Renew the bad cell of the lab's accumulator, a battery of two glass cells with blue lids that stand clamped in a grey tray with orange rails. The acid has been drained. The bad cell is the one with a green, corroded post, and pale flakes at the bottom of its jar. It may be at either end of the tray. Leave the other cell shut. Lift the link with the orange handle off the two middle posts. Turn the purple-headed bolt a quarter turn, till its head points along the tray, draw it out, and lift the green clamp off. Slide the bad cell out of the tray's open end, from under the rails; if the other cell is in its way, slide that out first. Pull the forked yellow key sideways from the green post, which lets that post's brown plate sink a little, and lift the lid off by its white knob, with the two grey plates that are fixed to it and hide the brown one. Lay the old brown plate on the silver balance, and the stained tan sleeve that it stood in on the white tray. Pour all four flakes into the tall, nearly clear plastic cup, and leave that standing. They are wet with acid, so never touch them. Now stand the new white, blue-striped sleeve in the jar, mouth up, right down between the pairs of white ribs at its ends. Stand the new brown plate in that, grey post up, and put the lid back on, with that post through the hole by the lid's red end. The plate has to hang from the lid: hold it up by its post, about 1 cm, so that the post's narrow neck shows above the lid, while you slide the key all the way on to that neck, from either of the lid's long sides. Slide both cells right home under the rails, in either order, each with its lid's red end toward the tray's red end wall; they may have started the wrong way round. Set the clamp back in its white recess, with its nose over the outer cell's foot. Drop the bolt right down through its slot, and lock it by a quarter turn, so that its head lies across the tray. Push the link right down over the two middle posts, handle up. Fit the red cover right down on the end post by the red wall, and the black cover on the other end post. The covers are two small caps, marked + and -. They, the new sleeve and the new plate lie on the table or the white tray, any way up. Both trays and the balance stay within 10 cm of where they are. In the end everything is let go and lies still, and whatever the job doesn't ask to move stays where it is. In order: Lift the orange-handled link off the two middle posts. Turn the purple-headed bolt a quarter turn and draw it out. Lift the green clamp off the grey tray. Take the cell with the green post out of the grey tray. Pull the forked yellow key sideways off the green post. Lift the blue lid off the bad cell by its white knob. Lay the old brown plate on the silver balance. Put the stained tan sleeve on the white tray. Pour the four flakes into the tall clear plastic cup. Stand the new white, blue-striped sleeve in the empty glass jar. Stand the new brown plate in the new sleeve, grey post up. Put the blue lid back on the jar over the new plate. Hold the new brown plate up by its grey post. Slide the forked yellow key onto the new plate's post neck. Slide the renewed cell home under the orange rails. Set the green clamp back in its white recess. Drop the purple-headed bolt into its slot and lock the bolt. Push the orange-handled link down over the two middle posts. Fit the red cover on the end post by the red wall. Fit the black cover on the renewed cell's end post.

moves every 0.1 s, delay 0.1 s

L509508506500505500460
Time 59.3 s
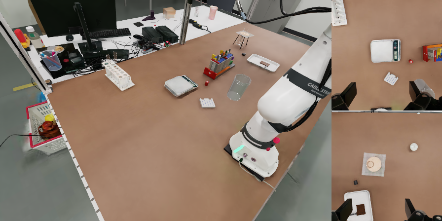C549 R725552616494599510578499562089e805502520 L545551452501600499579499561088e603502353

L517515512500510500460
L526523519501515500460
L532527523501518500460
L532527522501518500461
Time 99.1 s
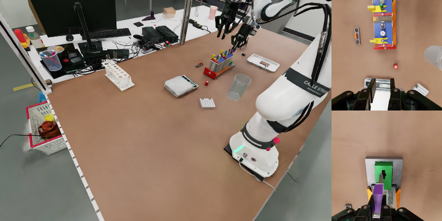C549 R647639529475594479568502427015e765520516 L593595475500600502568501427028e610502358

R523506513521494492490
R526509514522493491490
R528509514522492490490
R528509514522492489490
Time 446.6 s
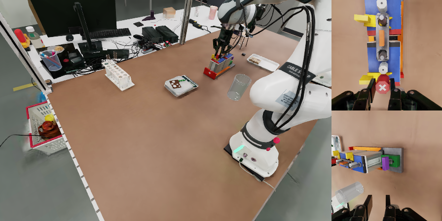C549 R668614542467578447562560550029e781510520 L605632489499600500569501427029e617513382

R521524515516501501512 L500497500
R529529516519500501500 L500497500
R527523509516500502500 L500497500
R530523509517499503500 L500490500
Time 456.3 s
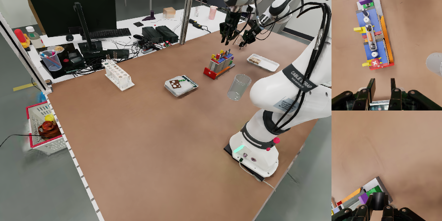C549 R668635548447582479584555500022e785510527 L604604480509599508552502415030e612503360

R475467470473514501490
R475467469472513501490
R475468469472513500490
R474468469471512499490
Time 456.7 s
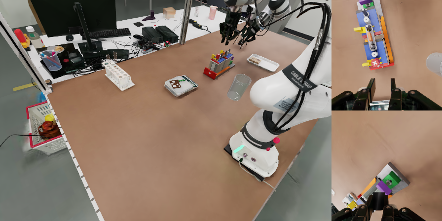C549 R661627541443575467582552475022e785510527 L604604480509599508552502415030e612503360

R473469470471512499490
R471471469471512499490
R469473468470511498490
R466478465470511498490
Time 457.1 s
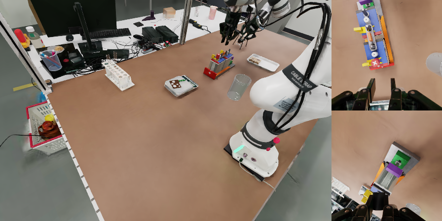C549 R654621535439567457578541453022e784511528 L604604480509599508552502415030e612503360

R463482464470510497490
R460487461470509497490
R458490460471508497490
R466492467477506498490
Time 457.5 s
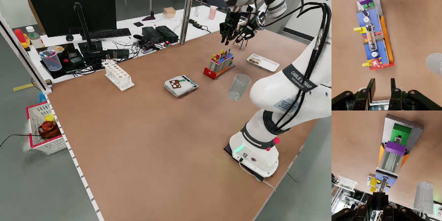C549 R645618526437557447574523436022e779515532 L604604480509599508552502415030e612503360

R468493471479505498490
R471493474481505498490
R473492475482504499490
R478491478485503499490
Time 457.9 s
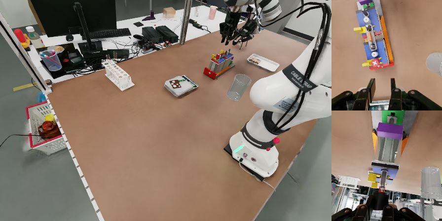C549 R639620521436551443571512431022e775519535 L604604480509599508552502415030e612503360

R482494481487502500490
R485495484489502500490
R486495485490502500490
R487495485491501501490
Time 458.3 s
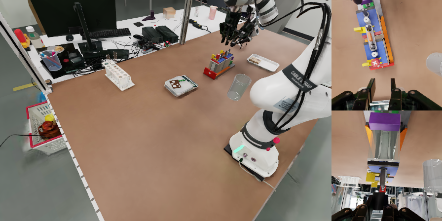C549 R635622518435547440569504428022e771523537 L604604480509599508552502415030e612503360

R489493486492501501490
R491494488493500501490
R493495489494500501490
R493496490494500502490
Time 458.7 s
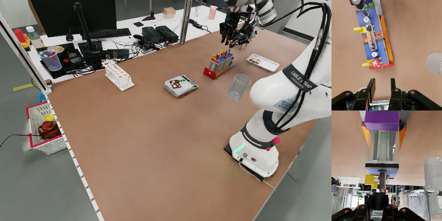C549 R634624517435546439569501427022e770525538 L604604480509599508552502415030e612503360

R494494490495500502490
R494492490495500502490
R495491490496500502490
R495491490496500502490
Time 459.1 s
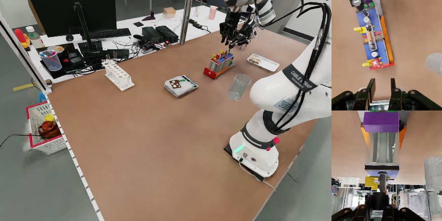C549 R633624517435545439568500427022e769525539 L604604480509599508552502415030e612503360

R495491490496500502490
R495491490496500502490
R496491490496500502490
R496491490497499502490
R496492492498499502490
R497492494498499502490
R497493495498499502490
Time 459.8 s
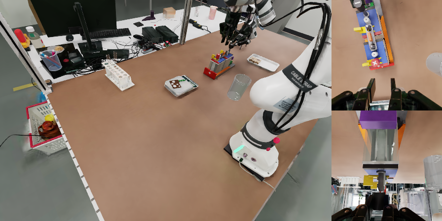C549 R633624515435544439568500427022e769525538 L604604480509599508552502415030e612503360

R497493495
R497493495
R498493495
R498493495
R498493495
R498493495
R498493495
R498494496
R499497498
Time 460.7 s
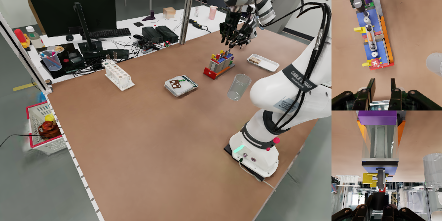C549 R632622514435543437569499427022e769525538 L604604480509599508552502415030e612503360

hold
hold
hold
hold
hold
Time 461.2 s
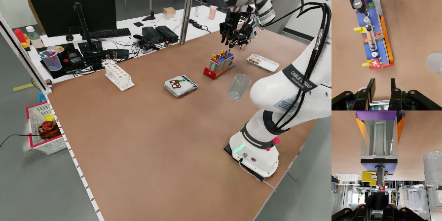C549 R632622514434542437569499427022e769526538 L604604480509599508552502415030e612503360

hold
hold
hold
hold
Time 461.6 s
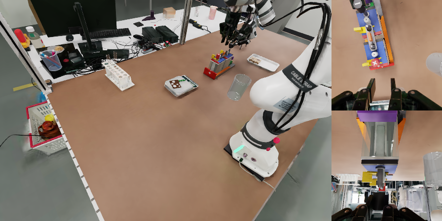C549 R632623515434542437569500427022e768526538 L604604480509599508552502415030e612503360

hold
R501500500
R501501500
R501502501
R501504501
R501505501
R501507500
R501508499
R500509499
R500511499
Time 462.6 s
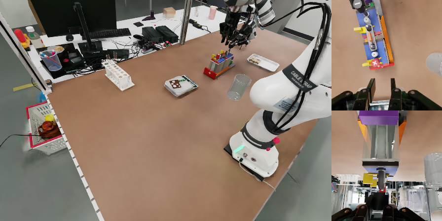C549 R632623515434542438569500427022e768526538 L604604480509599508552502415030e612503360

R499512499
R499513500
R498510500
R498510500
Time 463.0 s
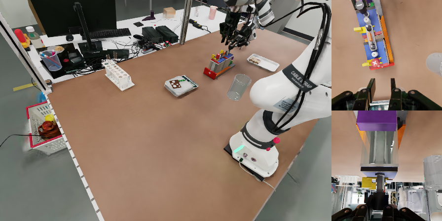C549 R633626515435542437569500428022e767527539 L604604480509599508552502415030e612503360

R497511500
R497510500
R497511500
R497512501
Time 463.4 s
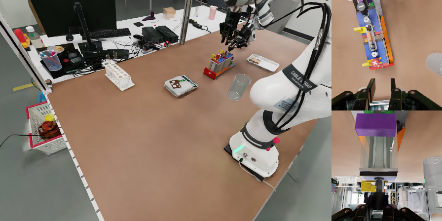C549 R633628514435542437569500428022e767528539 L604604480509599508552502415030e612503360

R497510501
R498511500
R499511500
R499509500
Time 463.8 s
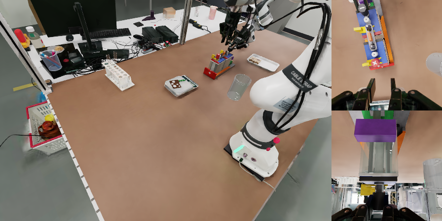C549 R633630514435542437569500428022e766529540 L604604480509599508552502415030e612503360

R499507500
R499506500
R499506500
R499506500
R499506500
R499506500
R500500500
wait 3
R500500500500500500523
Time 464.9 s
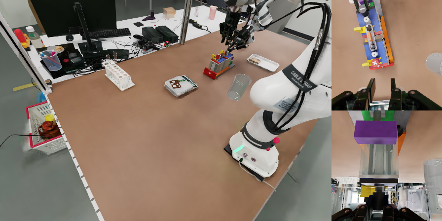C549 R632630514434542437569500428022e766529540 L604604480509599508552502415030e612503360

R500500500500500500524
R500500500500500500524
R500499500500500500516
R500498501500500500507
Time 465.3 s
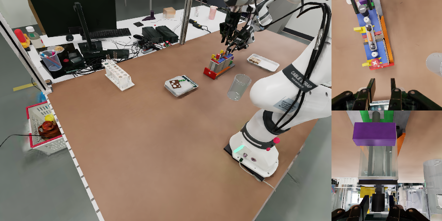C549 R633631514435542437569499428045e765530540 L604604480509599508552502415030e612503360

R499497501
R499497501
R499497501
R499497501
R499497501
R500497501
R500498500
R503490503
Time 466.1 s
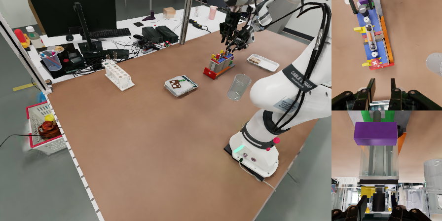C549 R632631514434541437569500428045e766529540 L604604480509599508552502415030e612503360

R506483505
R513471508501500499500
R520461510502500498500
R531455506505499493500
R542454500508499489500
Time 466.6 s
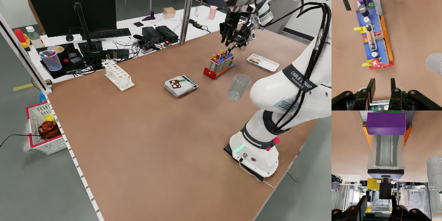C549 R632623518433542439568502427045e769525537 L604604480509599508552502415030e612503360

R552456493512498484500
R559459490515499480500
R562463490518500478500
R563466491520501478500
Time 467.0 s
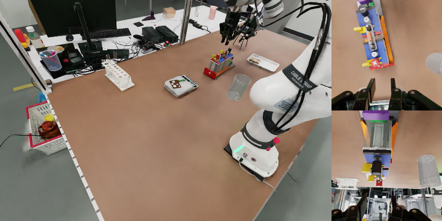C549 R640611516440555442570501429045e777515529 L604604480509599508552502415030e612503360

R558472494518502481500
R553477497516503483500
R541488501511503488500
R531498503506503491500
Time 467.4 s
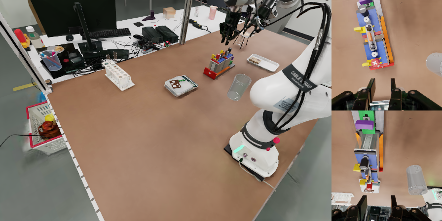C549 R652600512451573453570502429045e789506516 L604604480509599508552502415030e612503360

R523504504503502493500
R518508504502501494500
R516507503501501495500
R514505501501501496500
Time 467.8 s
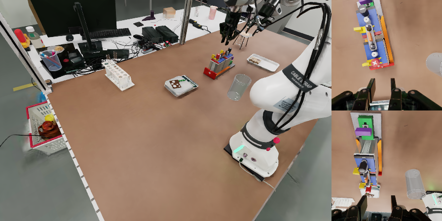C549 R655600513452576455569502428045e792504513 L604604480509599508552502415030e612503360

R513504500501501496500
R513503500501501496500
R513503501501501496500
R513503501501501496500
R513503501501501496500
R513503501501501496500
R513503501501501496500
R512502501
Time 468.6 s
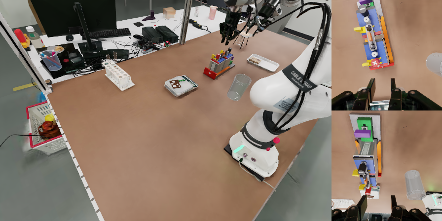C549 R656601513453576456569501428045e792504513 L604604480509599508552502415030e612503360

R509500500
R506499499
R503499499
hold
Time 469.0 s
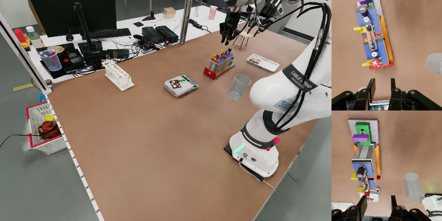C549 R658601513454578457568500427045e793504512 L604604480509599508552502415030e612503360

hold
hold
hold
hold
